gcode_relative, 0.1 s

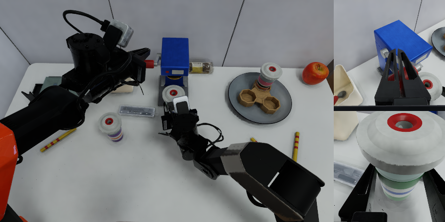R 421 -9 80, 93 26 -25, 27 -96 1, 52. L 453 65 269, 80 -54 -26, -56 -83 0, 3. Camera 56 0 656, 50 2 -86, 3 -100 0

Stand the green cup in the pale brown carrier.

T1 G91 G1 X-1.3 Y0.2 Z2.3 A0.1 B0.2 C-0.1 S11.5
T2 G91 G1 X0.0 Y0.0 Z0.0 A0.0 B0.0 C0.0 S2.2
